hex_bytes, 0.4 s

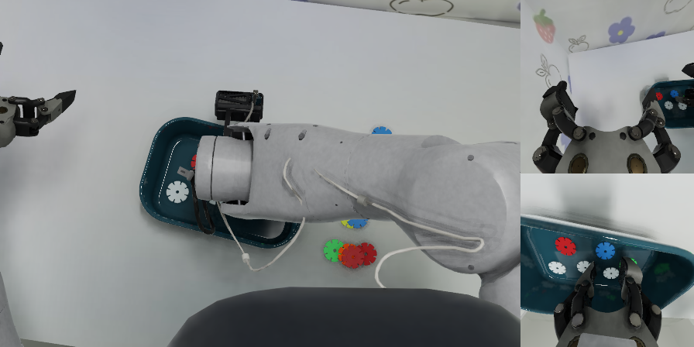R -21 991 185, 1 99 15, 100 0 -5, 40. L -304 802 286, 25 57 78, 95 2 -32, 121. Camera 1020, 0 98 19, 100 0 0

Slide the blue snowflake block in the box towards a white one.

85A7E080D7F48507FEAA2800800800800800800000
